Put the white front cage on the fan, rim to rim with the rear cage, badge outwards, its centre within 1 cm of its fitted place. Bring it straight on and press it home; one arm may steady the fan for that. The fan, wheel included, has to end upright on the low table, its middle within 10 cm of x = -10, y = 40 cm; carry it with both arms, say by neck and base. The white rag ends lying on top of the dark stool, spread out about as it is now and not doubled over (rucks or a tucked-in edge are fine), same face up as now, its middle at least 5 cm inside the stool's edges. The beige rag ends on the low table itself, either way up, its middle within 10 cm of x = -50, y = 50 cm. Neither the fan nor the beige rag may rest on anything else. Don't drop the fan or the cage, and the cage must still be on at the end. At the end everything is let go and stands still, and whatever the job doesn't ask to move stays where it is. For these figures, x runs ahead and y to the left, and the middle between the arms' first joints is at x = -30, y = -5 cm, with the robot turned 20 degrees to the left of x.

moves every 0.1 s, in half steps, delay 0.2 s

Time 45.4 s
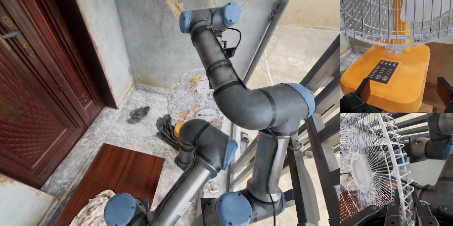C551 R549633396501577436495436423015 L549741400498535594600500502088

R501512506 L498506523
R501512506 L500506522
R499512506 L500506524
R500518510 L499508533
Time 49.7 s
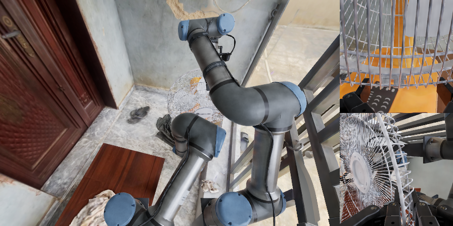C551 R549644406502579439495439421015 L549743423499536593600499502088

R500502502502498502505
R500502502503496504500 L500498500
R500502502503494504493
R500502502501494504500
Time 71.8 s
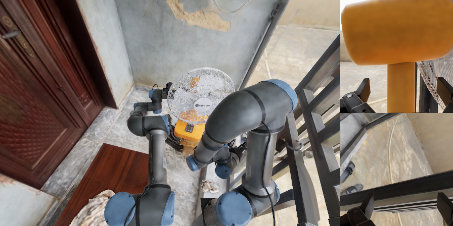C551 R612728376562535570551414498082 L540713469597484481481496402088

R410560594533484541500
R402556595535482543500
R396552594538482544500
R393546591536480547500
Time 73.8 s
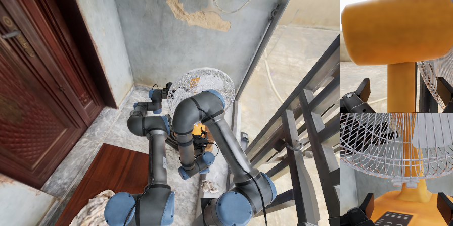C551 R545747421491487599599505509082 L540713469597484481481496402088

hold
R501500504 L508500499
R501500508 L514500498
R502500514 L524500498500500500494
R503498518500498500500 L528494497500498500494
R503496520 L530494497500498500494
R504496522 L530494497500498498495
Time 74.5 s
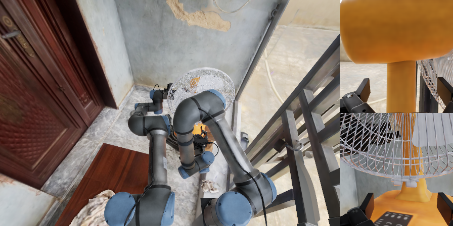C551 R545748423491487599599505510082 L543714468597484482481496402085

R502496522500498500500 L532494499
R501496520 L528494497
R500496522 L526494498
R498498525 L526494498
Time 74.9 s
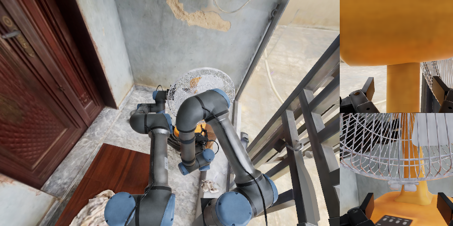C551 R546748426490487599599505511082 L549714467597483482482496402078

R499498529 L530494497
R498498527 L528494495
R498496527 L526494496
R498496527 L526494496
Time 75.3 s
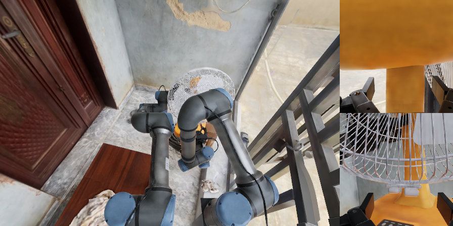C551 R545748431489487599599505511082 L554714467597483482482496402078

R500494522 L522492496
R499492516 L516490497
R499490508 L508488501
R499488504 L502486502
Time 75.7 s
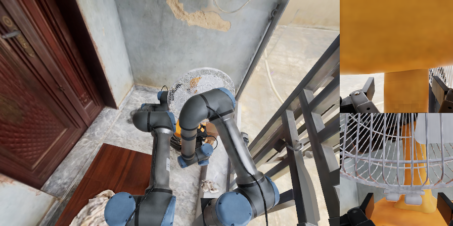C551 R545747435489487599599505511082 L558714466597483482482496402078

R500488502 L500484502
R502488502 L500482500
R502486502 L500484500
R502486500 L500484500
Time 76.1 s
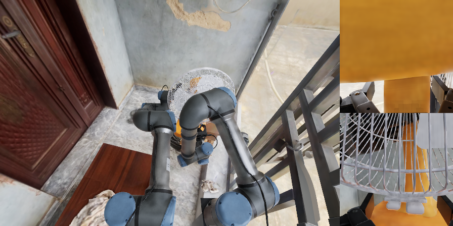C551 R545746436489487599599505511082 L558712466597483482481496402078

R500486500 L500484502
R500488500 L500482502
R500486502 L500484502
R500486500 L500484500
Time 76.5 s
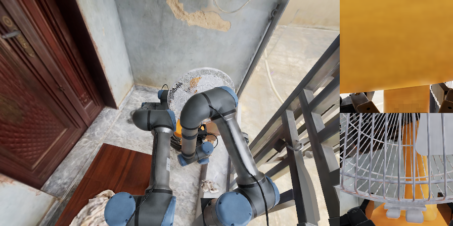C551 R545744436489487599599505511082 L558710466597483482482496402078

R500484500 L500480500
R498478502 L500476500
R499476504 L500472502500500502500
R499474504 L498470502
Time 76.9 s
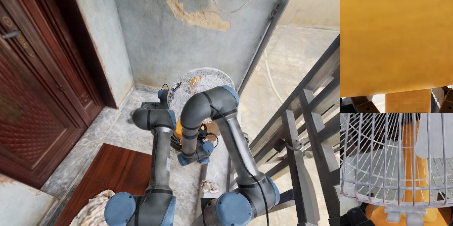C551 R545743435489488599599505511082 L559709466597483483482495402078

R498474502 L498472500
R498472502 L498470500
R498474502 L498472500
R497474505 L498472502
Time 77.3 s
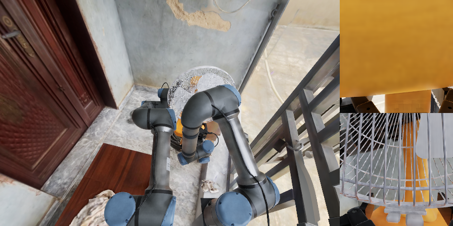C551 R545740435490488599599505511082 L559706466597484483482494402078

R496478503 L500476502
R496480503502498502500 L500478502
R498484502 L498482500
R499488504 L498484500
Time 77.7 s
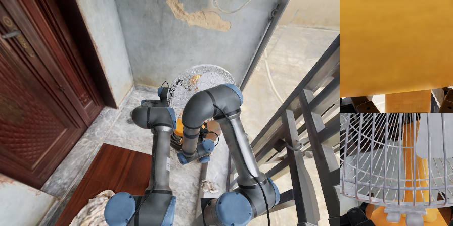C551 R545738435490488599599505511082 L559704466597484483482494402078

R501490504 L498486500
R499490504 L498486500
R499490504 L500486500
R499490504 L500486500
R501490504 L498486500
R501490504 L498488500
R501490504 L498488500
R494488503 L494486501
R490486504 L488484502
R481484505502498502500 L478482504502498500500
R474484504 L468480505502496500500
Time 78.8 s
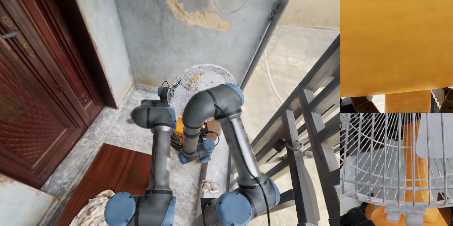C551 R545737435489488599599505512082 L559704466597484483482494402078

R478486504 L472484505
R478484504502496502500 L472482505504496499500
R478486504 L472482503502496500500
R470486503502494502500 L464482502
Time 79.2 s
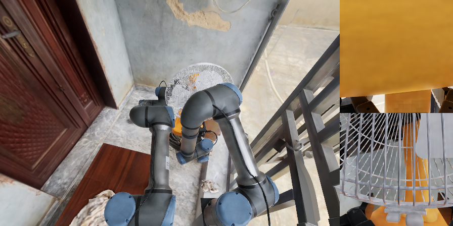C551 R541736435488488598599505513082 L554702466598484485484494402078

R474486504 L470482503502496500500
R474488502502496500500 L470484503502496500500
R474488500500494500500 L468486501502494500500
R470488501502494500500 L464484502502494500500
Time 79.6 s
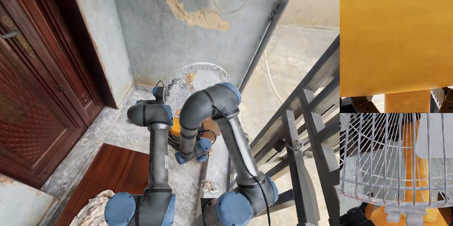C551 R537735435485488598599506516082 L549701467598484487486494401078

R470488501502494502500 L464484502504494499500
R470488501 L464484502
R472490501502494502500 L465486500504496499500
R471492499502494502500 L463486498502496500500
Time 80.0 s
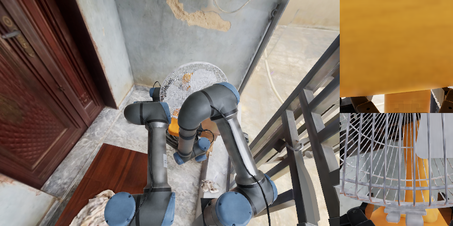C551 R532734435482488598598505519082 L544701467598484491489494401078

R471494499500494500500 L464490500502494500500
R471492499500494502500 L464488500502494500500
R471492499 L464488500502494500500
R478492500502496502500 L471488499
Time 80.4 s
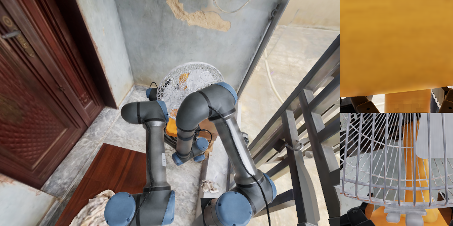C551 R527734435479488597597505522082 L538701467599484493492494400078

R478494500502496500500 L471490499502496500500
R477494498502494500500 L471490497502494500500
R471496497502494502500 L463492496502494500500
R471498497502494502500 L465492496502494502500
